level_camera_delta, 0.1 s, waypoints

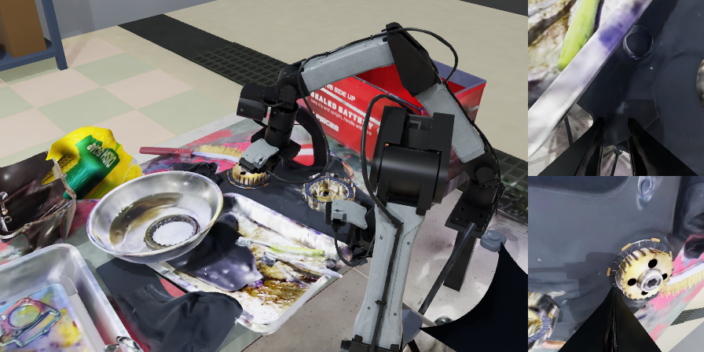R 14 695 1028, -17 97 15, -79 -22 57, 1. L 178 725 778, -43 89 17, 10 -14 99, 30. Camera 741, 0 57 82, 100 0 0

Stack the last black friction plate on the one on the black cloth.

R500510500501497499499 L510440500509494498501
